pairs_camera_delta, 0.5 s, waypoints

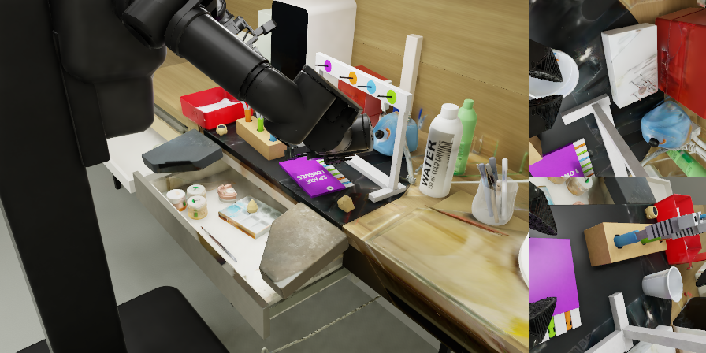R 102 -58 1420, -33 11 94, 94 -7 34, 70. L 47 -266 1615, 61 78 11, 7 9 -99, 16. Camera 737, -1 -85 -52

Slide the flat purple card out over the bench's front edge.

R: position x=+36 y=+7 z=+7 rotation rx=-3.1 ry=-3.1 rz=-1.8 grip=+1 | L: position x=+0 y=+0 z=+0 rotation rx=+0.1 ry=-0.3 rz=-0.6 grip=-1
